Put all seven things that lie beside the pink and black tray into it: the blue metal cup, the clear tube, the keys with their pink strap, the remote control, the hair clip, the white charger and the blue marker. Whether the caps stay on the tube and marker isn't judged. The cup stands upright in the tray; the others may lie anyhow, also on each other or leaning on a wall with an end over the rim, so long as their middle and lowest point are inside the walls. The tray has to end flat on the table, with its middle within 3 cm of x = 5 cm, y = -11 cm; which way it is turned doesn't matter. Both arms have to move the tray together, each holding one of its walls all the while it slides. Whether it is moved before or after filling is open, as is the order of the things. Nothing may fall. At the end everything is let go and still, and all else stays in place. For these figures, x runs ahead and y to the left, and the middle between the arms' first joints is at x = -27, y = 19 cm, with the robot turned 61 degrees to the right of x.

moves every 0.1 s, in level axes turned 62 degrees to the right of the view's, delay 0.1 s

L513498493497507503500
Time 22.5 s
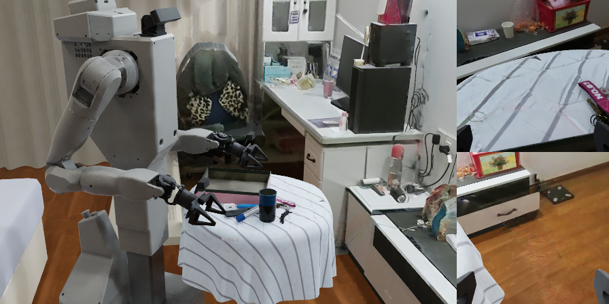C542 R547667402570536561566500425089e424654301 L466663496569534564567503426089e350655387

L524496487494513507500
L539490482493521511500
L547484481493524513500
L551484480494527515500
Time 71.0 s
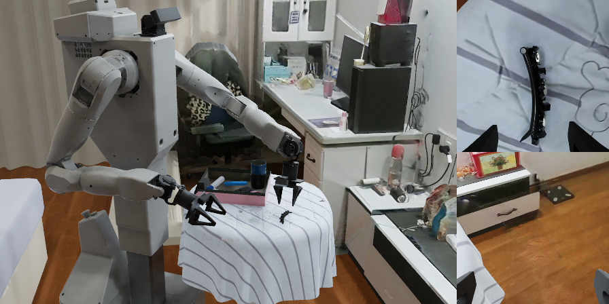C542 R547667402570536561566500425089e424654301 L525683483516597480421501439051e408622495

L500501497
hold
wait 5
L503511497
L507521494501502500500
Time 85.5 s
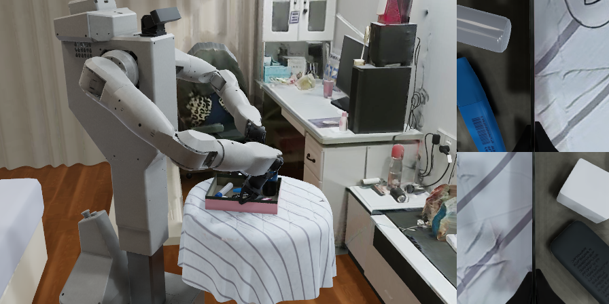C542 R496686450467584456420500560003e542608374 L448686484489598485421500561003e350603503

R503501502 L504500502
R502501501 L502500502
L502500502
L502500501
L502500501
L502500502
L502500502
L502500502
L502500501
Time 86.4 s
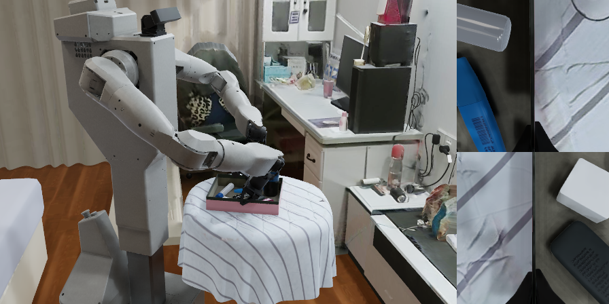C542 R497686450467584457420500560003e542608374 L449686484489598485421500561003e351604503

hold
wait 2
R500500500500500499524 L500500501500500500523
R500500499500500499524 L500500500500500500523
R497499499500500501515 L500499499500500501515
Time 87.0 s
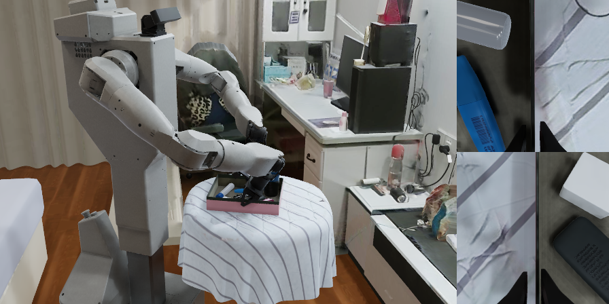C542 R499687450469585457420501561024e542608374 L449687485489598486421500561024e351604503

R495499499 L499498499
R495499500
R496499500
R498500500
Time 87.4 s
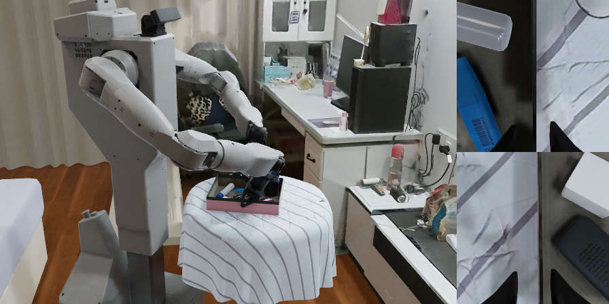C542 R498687450468584457421501561025e543608374 L449687484489598485421500561025e352604503

R499485500500500500505 L499485501500500500505
R499470500500500500505 L500470501500500500505
R501452501500500500509 L501452502500500499509
R505443503501500499507 L502442506501500499507
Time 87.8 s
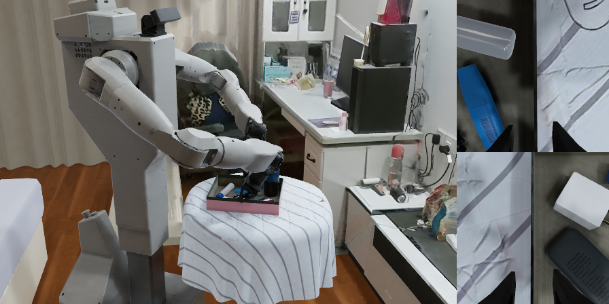C542 R496679449467584456420500560029e544605374 L448681483487598484421500562030e351602504

R511443510501500499514e516458505 L507442512502500499514
R514446516501500499511e513455511 L512445518502500499511
R525459528501500498518 L522461528501500499517
R529470538502500499513 L529474536501500499512
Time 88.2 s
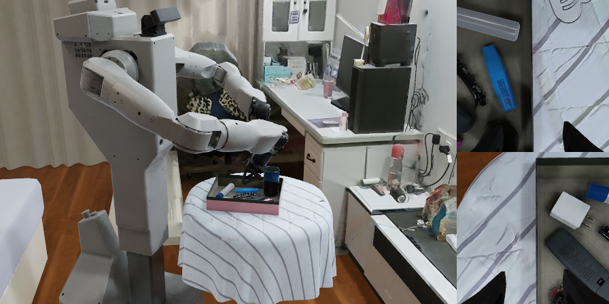C542 R500659453467583456421500561045e549592376 L451659487487598484421500562046e351595507

R523485532501500499512 L525487531501499499511
R514494520500500500506e495482519 L519491518500500499506e516490508
R506497509 L509495507e508489506
R503498505 L506495505
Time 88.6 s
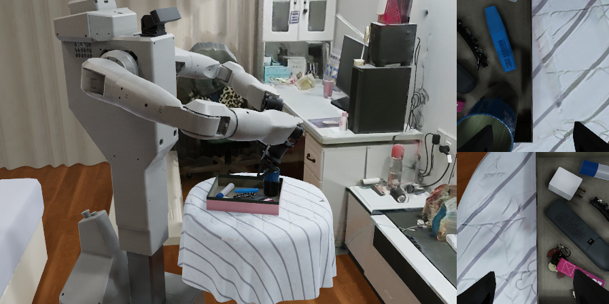C542 R508653463467584457421500561059e548584383 L458655497487598485421499562059e357593510

R501498502 L505494506
L502497502
hold
hold
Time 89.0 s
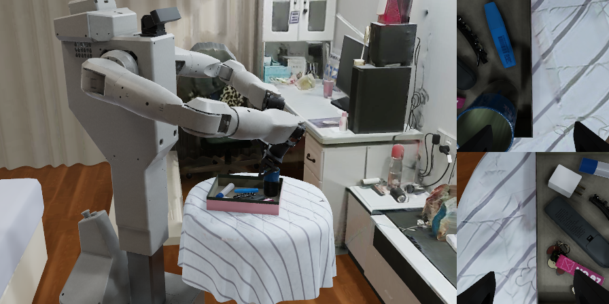C542 R508653464467584457421500561059e548583384 L459653498487598486421499562059e358591511

hold
hold
hold
hold
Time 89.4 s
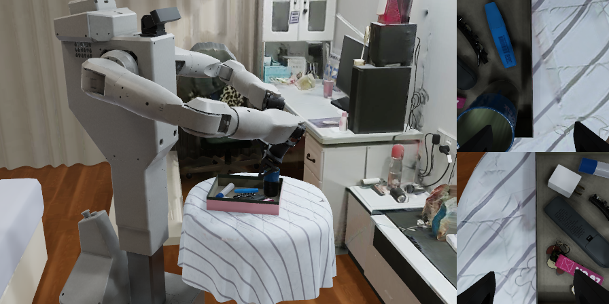C542 R508653464467584457421500561059e548583384 L459653498488598486421499562059e358591511

hold
hold
hold
hold
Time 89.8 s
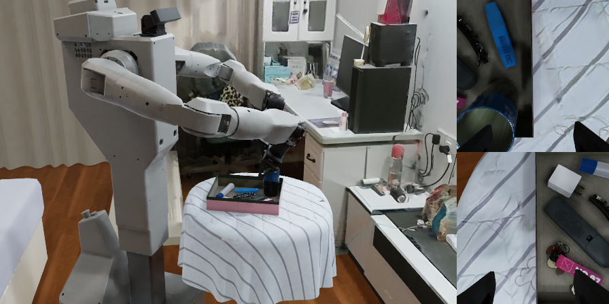C542 R508653464467584457421500561059e548583384 L459653498488598486421499562059e358591511

hold
hold
hold
hold
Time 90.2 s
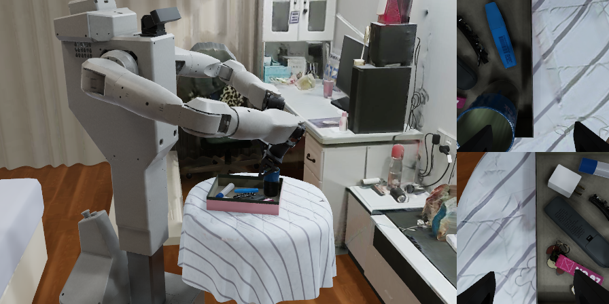C542 R508653464467584457421500561059e548583384 L459653498488598486421499562059e358591511

done
